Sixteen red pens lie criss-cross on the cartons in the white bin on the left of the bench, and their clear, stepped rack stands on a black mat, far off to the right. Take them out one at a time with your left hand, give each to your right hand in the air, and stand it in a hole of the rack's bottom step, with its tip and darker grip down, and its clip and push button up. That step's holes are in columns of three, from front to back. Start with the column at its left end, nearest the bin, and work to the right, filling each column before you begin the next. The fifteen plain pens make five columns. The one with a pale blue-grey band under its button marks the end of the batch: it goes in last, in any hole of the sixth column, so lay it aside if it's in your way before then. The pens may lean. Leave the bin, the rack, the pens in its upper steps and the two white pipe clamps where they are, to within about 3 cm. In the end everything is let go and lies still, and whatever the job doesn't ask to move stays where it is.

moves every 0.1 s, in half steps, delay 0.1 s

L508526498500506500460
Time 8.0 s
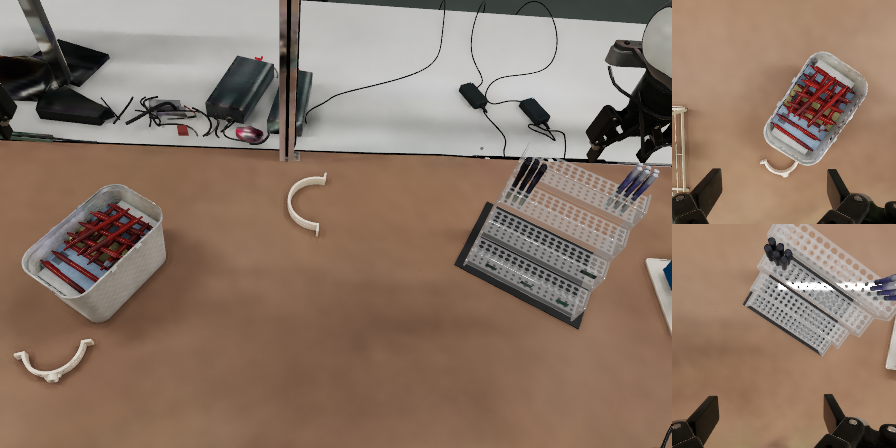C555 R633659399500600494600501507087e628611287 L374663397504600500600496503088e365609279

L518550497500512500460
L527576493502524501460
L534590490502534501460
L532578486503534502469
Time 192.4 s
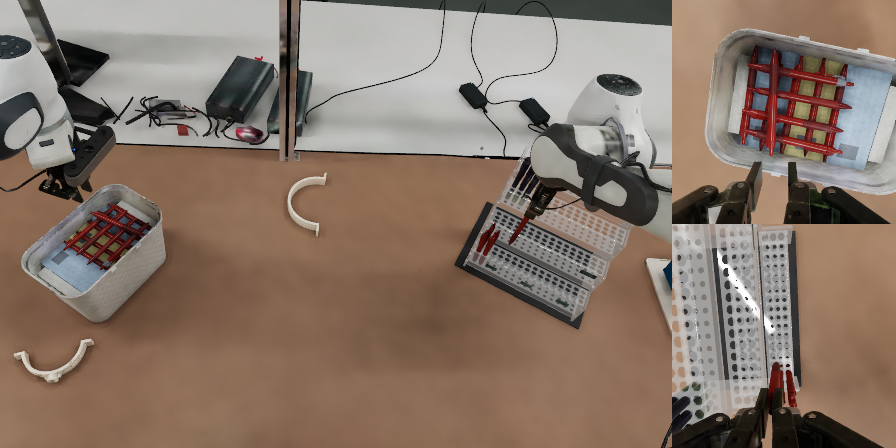C555 R624718413500600499446499416009e627616298 L390718414499600501465501406025e360620300

R483544532504492500491 L504518521497510498500
R481546531504492500491 L504520521497510498500
R482546529502492501491 L504520521497510498500
R484542527502492501491 L508518521498510496500
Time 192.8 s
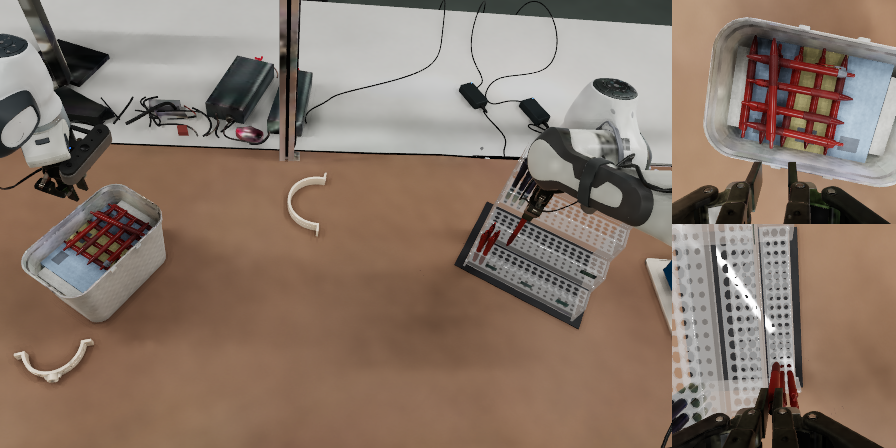C555 R624721414500600499447499415009e627617299 L388719415498600501465501406025e359621300

R484536527503492499491 L512518519496510495500
R485530528504492500491 L517518518496510495500
R484526527504492500491 L520516514496510495500
R485526526504492500491 L520516514496510495500
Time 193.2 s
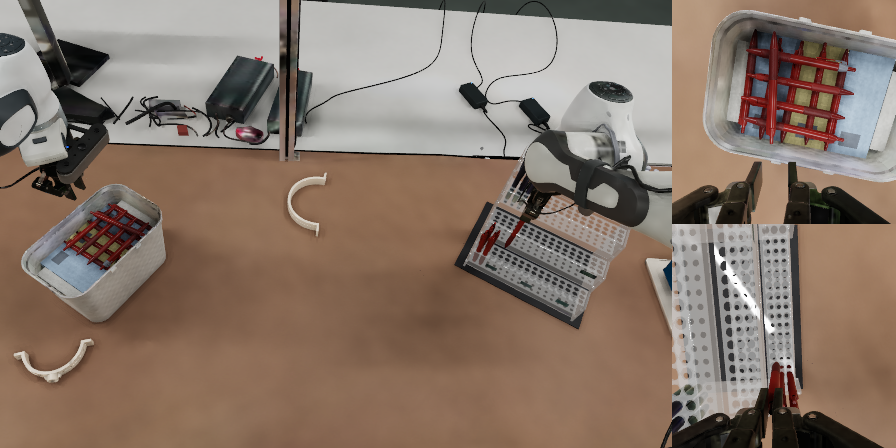C555 R624722414500600499447499415009e627617300 L387719416498600501465500406025e359621301

R486526524503492502491 L520516514496510495500
R488524521502492501491 L521516512498508496500
R492518516500494500491 L519512511498506496500
R496508511 L515506507
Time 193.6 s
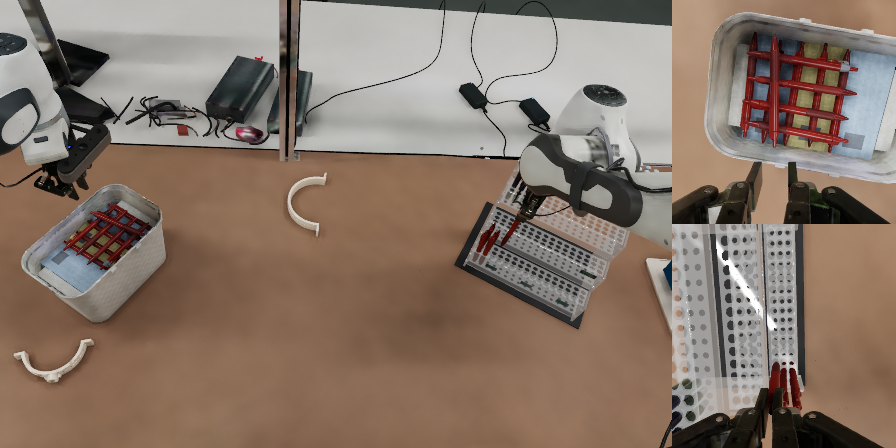C555 R622725416500600500448500414009e627618301 L388721417500600500462500408025e358623303

R498498511 L506500501
R500492507 L500494500
R500492504 L497494498
R500494500 L496496495
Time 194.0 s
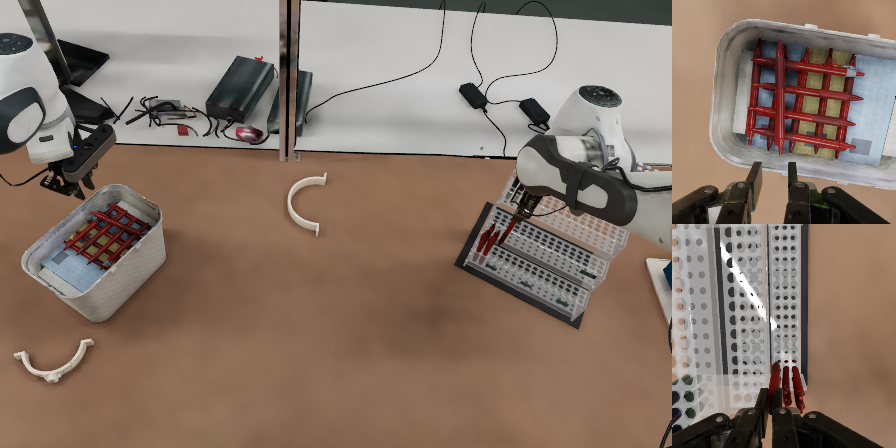C555 R622726418500600501450501414009e627619303 L390721418501600499460500408025e358624305

R500498496 L496498495
R501500494 L497498493
R501502494 L497498493
R500500496 L497498493
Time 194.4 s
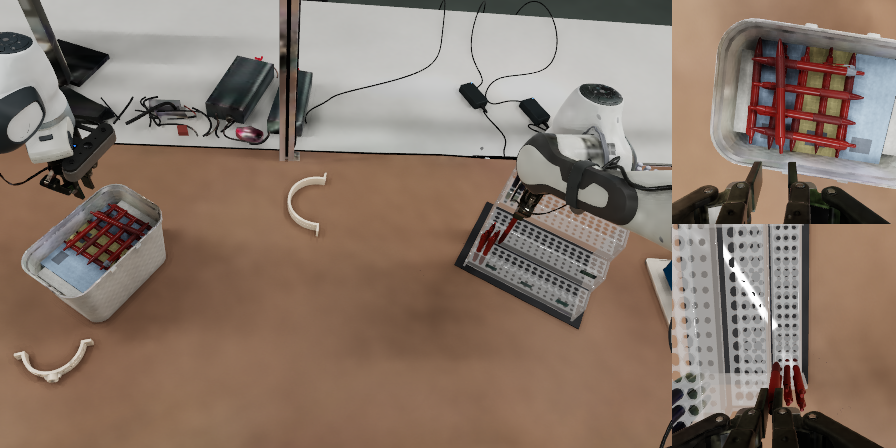C555 R622725418500600501450501414009e627619303 L390721418501600499460500408025e358624305

L497498493
L497498493
L497498493
L497500493
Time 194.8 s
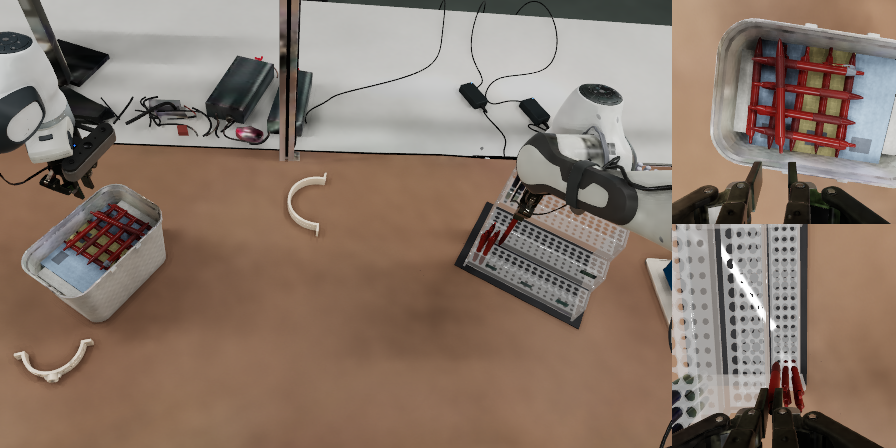C555 R622725417500600500450500414009e627619303 L390721418501600499460500408025e358624305

L499500495
L498502496
hold
hold
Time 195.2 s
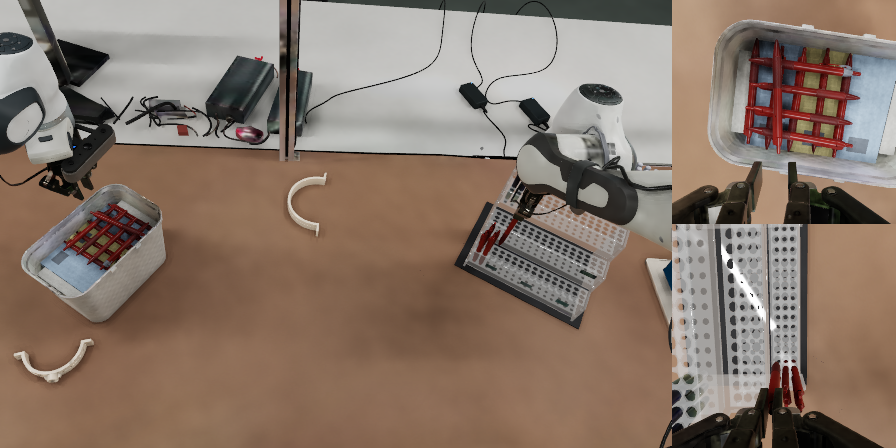C555 R622725417500600500450500414009e627619303 L389721417500600499460499408025e358624304

hold
hold
hold
hold
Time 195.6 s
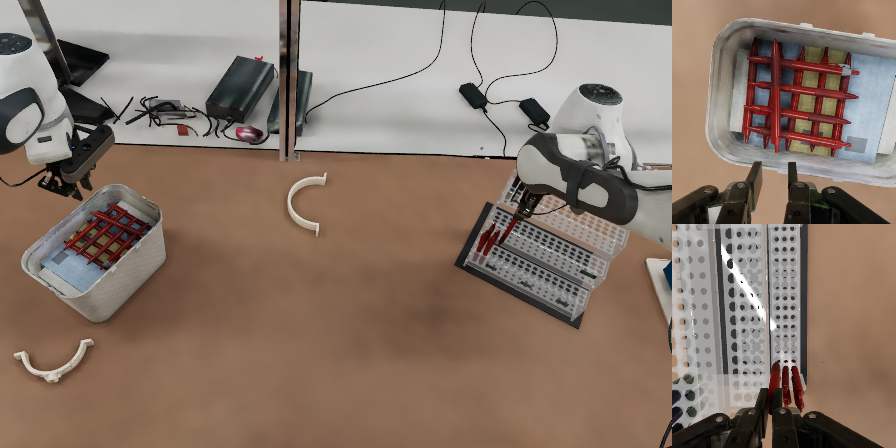C555 R622725417500600500450500414009e627619303 L389721417500600499460499408025e359624304

hold
R497502501 L526512492
R495506504 L551526482
R493506503 L557528478
R492510505 L568540473
R491512507 L562546474
R493512508 L549542480
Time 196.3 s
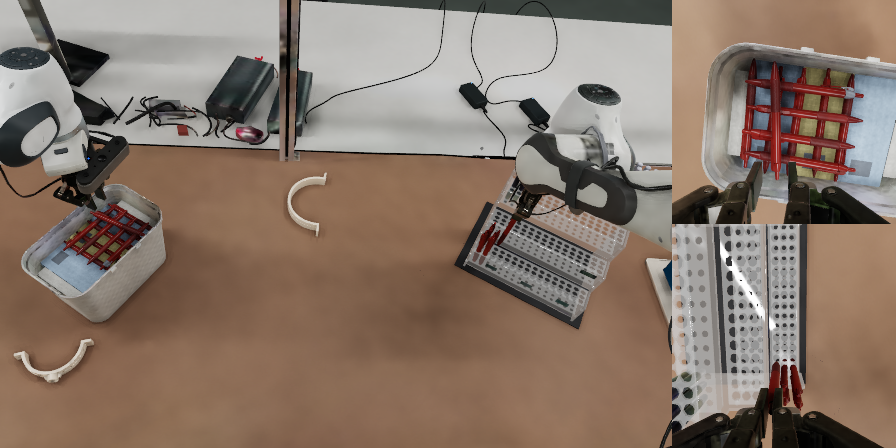C555 R621726417500600500450500413009e626619303 L398727414501600499460499408025e360624304

R492512509 L533544487
R491512511 L522544495
R491510511 L513542501
R491510511 L511542504
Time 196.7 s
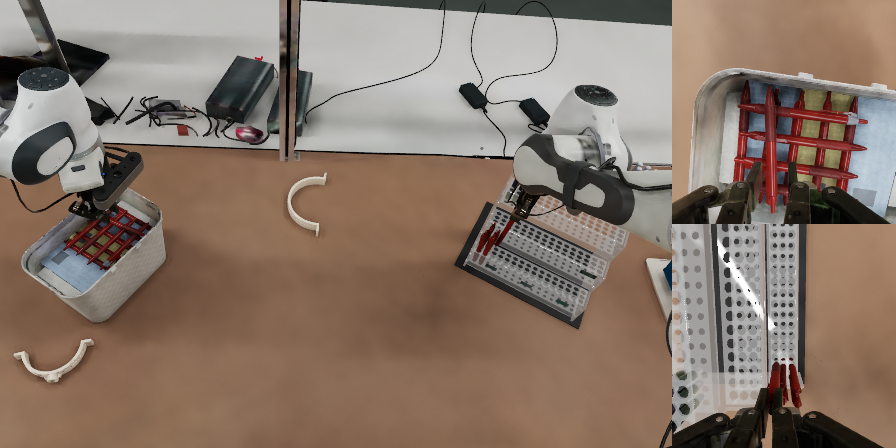C555 R620727417500600500450500413009e626620304 L401732411500600499460499409025e361624304

R491510511 L509540508
R491510511 L509536512
R491508511 L509534512
R491508511 L511532513
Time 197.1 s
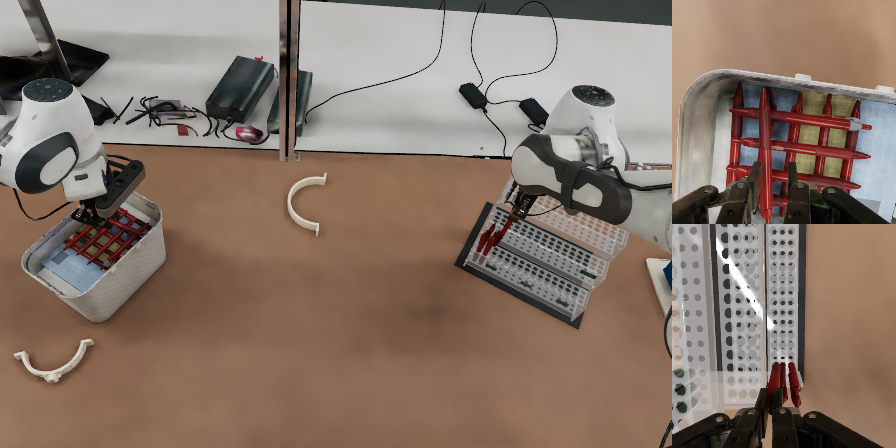C555 R619727418500600499451499413009e626620304 L401736410500600499460499409025e361624305

R491508511 L511530513
R491510511 L511530513
R494508510 L511524513
R494508510 L510520511
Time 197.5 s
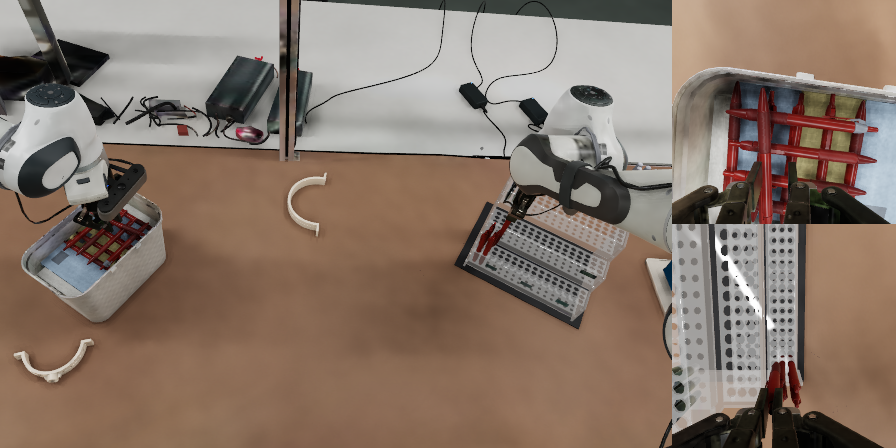C555 R619728418500600499451499413009e626620305 L401739410500600499460499409025e361625306

R497506510 L510516511
R495506509 L510514511
R497506510 L510512511
R498504508 L510512511
